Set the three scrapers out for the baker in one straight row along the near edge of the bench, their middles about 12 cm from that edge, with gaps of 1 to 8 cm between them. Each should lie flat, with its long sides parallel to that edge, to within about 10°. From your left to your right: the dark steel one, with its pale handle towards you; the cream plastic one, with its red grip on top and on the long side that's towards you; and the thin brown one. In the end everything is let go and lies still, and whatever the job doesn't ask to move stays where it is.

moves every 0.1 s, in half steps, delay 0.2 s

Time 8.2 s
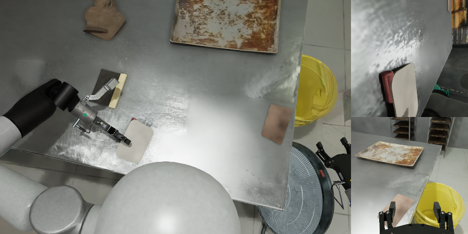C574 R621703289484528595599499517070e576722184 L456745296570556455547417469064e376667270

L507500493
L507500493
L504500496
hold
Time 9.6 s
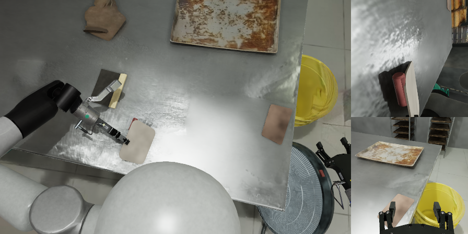C574 R621703289484528595599499517070e576722184 L458745295570556455546417469006e376667270

hold
hold
L497496500
L497490500
L499478501
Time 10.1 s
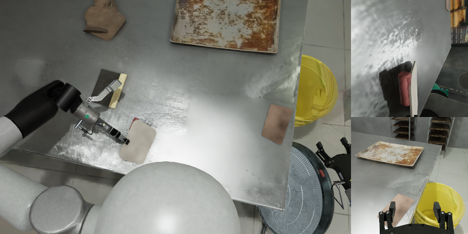C574 R621703289484528595599499517070e576722184 L458744295570555454546417469005e376667270

L500468503
L501466501
L501466501
L503476503
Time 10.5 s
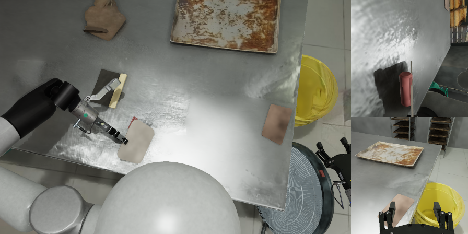C574 R621703289484528595599499517070e576722184 L458741294569556454547417469004e375666269

L503488503
L503494500
L503494500
L503494500
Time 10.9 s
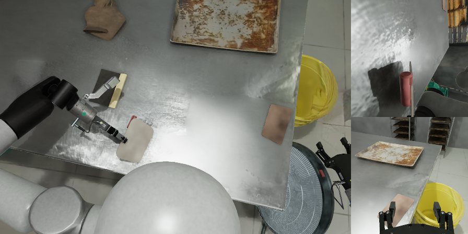C574 R621703289484528595599499517070e576722184 L458738295569557454547418469003e374664268

L503494500
L503494500
L503496500
hold
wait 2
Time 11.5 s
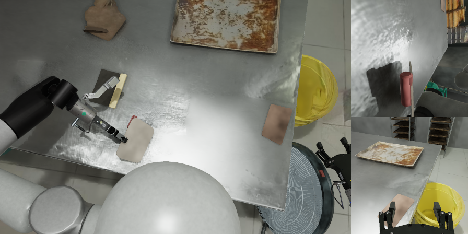C574 R621703289484528595599499517070e576722184 L458737295569556455547417469003e374664268

L504488502510506494498
L507476505521514487498
L512470511538526477498
L518470514554536468498
L520470514559538464498
L519472512557538465498
